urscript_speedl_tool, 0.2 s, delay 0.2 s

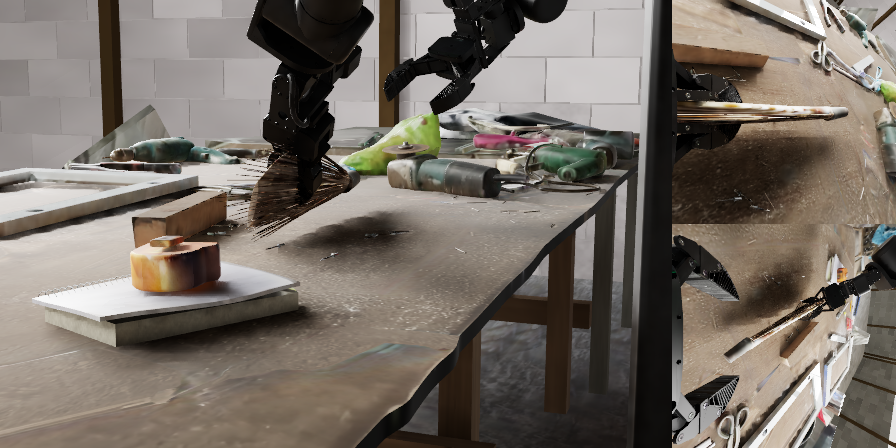R 117 68 1699, -67 57 -48, -67 -17 72, 101. L -62 179 1439, -9 73 67, 87 39 -30, 19. Camera 243, 0 16 99, 100 0 0

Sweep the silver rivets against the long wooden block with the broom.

speedl(in_tool([0.000, 0.000, 0.000, 0.00, 0.00, 0.00]), a=5) # right
rq_move(12) # right
speedl(in_tool([0.049, 0.133, -0.035, -0.16, 0.17, 0.25]), a=5) # left
rq_move(255) # left
